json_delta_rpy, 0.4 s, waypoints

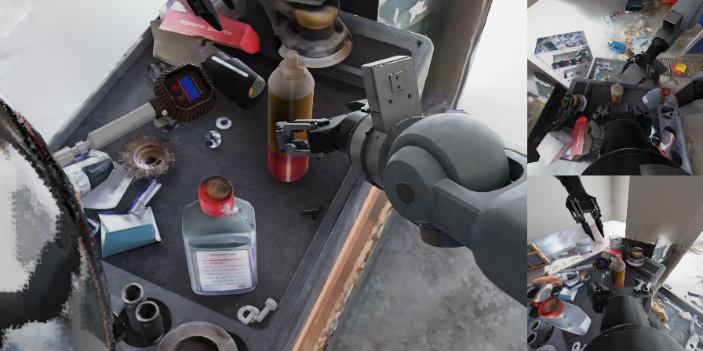R 523 200 168, 41 71 -57, 87 -50 0, 91. L 523 341 251, 18 -47 -87, -94 -35 -1, 41. Camera 31 -119 790, 48 39 -79, 63 -78 0

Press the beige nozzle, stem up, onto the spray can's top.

{"right": {"position": {"x": 0.1, "y": -0.1, "z": -0.2}}, "left": {"position": {"x": -5.9, "y": 17.9, "z": -0.9}, "rotation": {"roll": -0.2, "pitch": -0.1, "yaw": 0.1}}}
